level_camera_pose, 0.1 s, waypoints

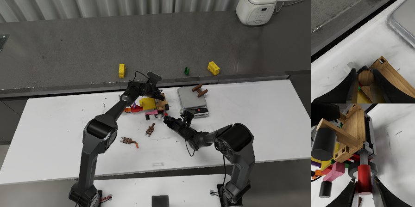R 45 876 459, -55 42 72, 69 72 10, 16. L -11 831 592, 36 80 48, 79 1 -61, 14. Camera 933, -1 85 53, 100 2 0
R511719365445542572569572510016 L497708398536580548579501439014

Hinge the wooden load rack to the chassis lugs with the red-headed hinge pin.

R511718365445542572569571511000 L497708398536579549579501439000
